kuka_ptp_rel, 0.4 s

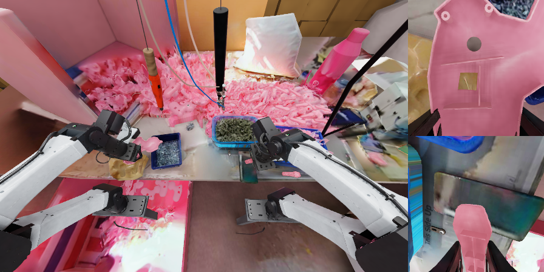R joints 24 58 40 -58 4 101, 179 -245 105, 25 3 -97, -95 -21 -25, 24. L joints -11 56 43 -62 0 -1, 183 275 121, 25 -5 -97, -17 -98 1, 63. Camera -85 -48 663, 56 3 -82, 3 -100 -2

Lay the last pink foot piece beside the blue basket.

R: PTP_REL {A1 -9.75, A2 -2.91, A3 -1.58, A4 -1.36, A5 -1.05, A6 -5.31}
R: GRIP(18.4)
L: PTP_REL {A1 -14.04, A2 5.70, A3 3.42, A4 2.20, A5 -0.93, A6 -3.78}
L: GRIP(58.0)
